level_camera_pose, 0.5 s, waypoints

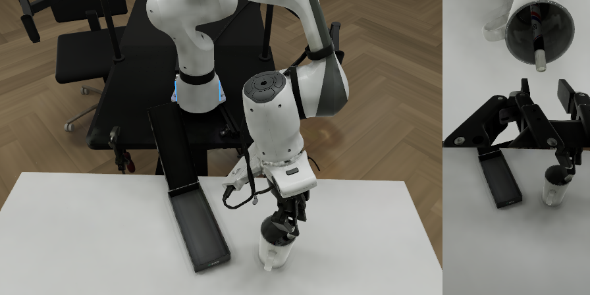R 165 643 378, 28 94 -18, 53 0 85, 38. Camera 827, 0 73 68, 100 0 0
R541661344528594482553500585038

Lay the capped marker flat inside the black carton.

R542671344527595482552501585039
